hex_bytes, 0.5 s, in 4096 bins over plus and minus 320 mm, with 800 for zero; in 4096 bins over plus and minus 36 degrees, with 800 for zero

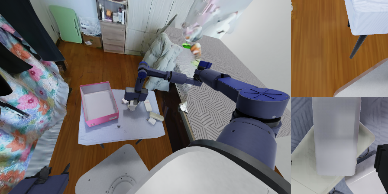R 74 655 387, -2 100 -8, -99 -3 -12, 54. L -250 629 -16, -6 77 63, 99 -1 10, 82. Base. Head -40 62. Camera 745, 21 80 56, 97 -25 0

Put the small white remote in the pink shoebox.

7F58078A57F775D7EA5BD800800800800800800000800800800800800
